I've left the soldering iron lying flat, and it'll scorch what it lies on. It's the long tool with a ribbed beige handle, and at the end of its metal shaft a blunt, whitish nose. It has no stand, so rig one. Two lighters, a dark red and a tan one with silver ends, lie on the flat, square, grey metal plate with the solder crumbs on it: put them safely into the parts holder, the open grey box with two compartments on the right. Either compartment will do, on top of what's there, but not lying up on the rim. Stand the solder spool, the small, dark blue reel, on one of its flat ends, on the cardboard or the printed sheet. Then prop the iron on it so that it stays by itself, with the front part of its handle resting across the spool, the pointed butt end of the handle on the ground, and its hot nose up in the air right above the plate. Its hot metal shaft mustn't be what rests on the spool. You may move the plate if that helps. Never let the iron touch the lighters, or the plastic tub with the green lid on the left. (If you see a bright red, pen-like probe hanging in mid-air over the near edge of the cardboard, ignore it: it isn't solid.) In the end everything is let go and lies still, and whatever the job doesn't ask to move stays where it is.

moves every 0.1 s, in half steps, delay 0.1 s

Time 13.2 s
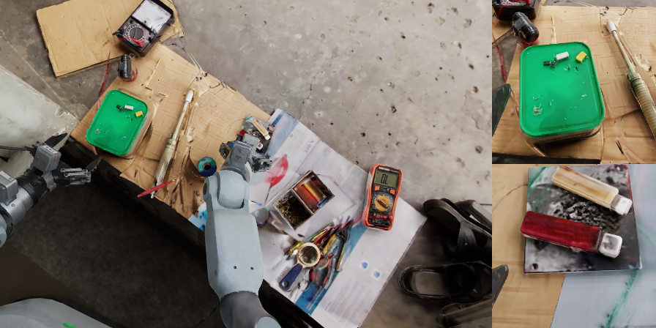C580 R501797317520583553594500466101e497688200 L404745306544557570584501446102e318687183

R505516507
R507514505
R505512507
R505512507
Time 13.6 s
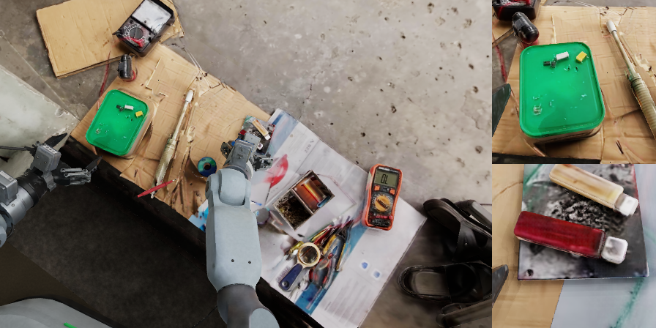C580 R501800319519583553594500466101e495688203 L404745306544557570584501446102e318687183

R505510505
R504508503
R501506504
R502504502500500500481
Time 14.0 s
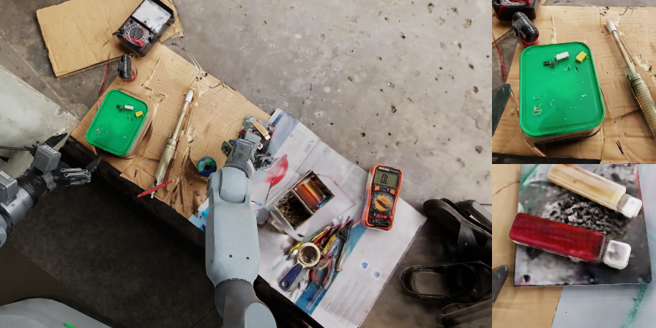C580 R502801320519583553594500466101e494687205 L404745306544557570584501446102e318687183

R502500500500500500481e507494505
R500500500502500500485e508494503
R502500500500498498490
R500500500500498500490
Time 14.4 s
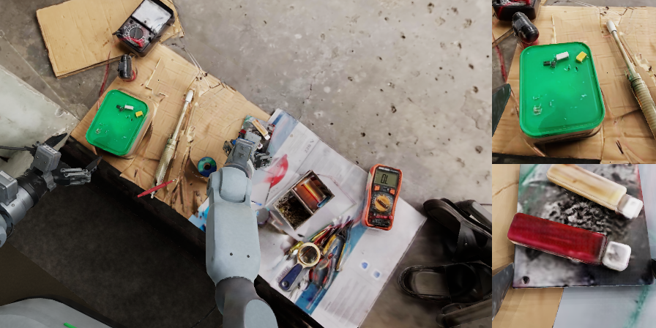C580 R502801320519582553594500467092e494687206 L404745306544557570584501446102e318687183

R500500500500500500490
hold
hold
hold
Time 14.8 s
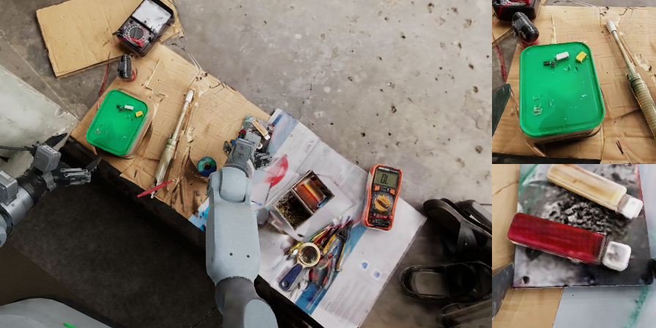C580 R502802320519583553594500467092e494687206 L404745306544557570584501446102e318687183

hold
R499500496500506500490
R496500491500512500490
R486500487502520500490
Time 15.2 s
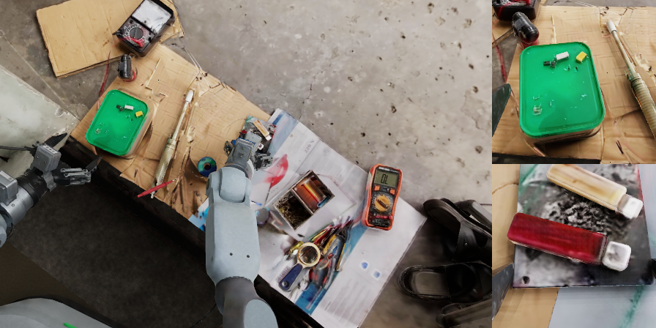C580 R503801318524582552592499460093e492688206 L404745306544557570584501446102e318687183

R478500486502524502490
R475502483500524502490
R477500482500526502490
R477500482502526502490
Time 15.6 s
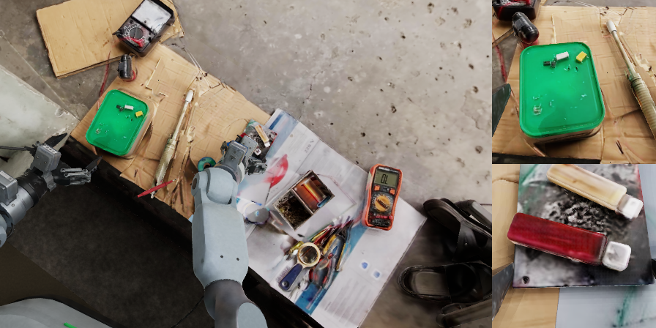C580 R500801315532582547584499446093e489690205 L404745306544557570584501446102e318687183

R478500484502524502490
R486502489500516502490
R487500494500512502490e492498509
R492500490500516500490e492498509
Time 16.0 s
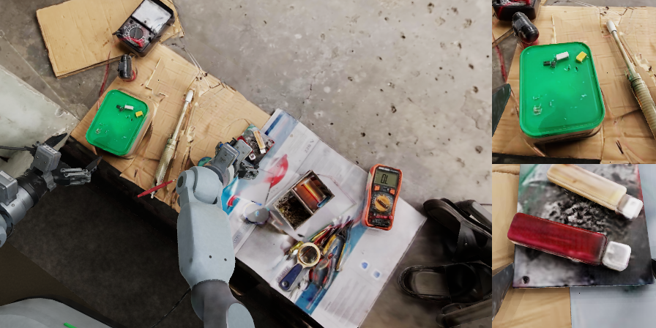C580 R497801313537583543576500435093e484692205 L404745306544557570584501446102e318687183

R492500490500516498490
R488500490500514500490
R488500488500514502490
R494502491500510500490
